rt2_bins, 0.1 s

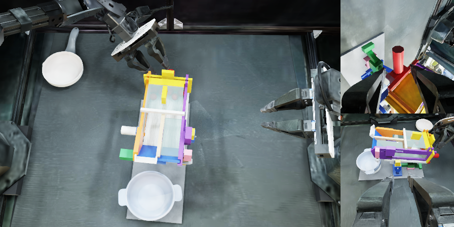R 29 -192 306, 8 87 -48, 100 -8 1, 20. L 220 22 130, -42 -67 -62, 9 -71 70, 38. Camera -173 -23 868, 35 2 -94, 2 -100 -1

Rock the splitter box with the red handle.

0 128 128 128 128 128 128 165 126 125 125 128 127 127 97
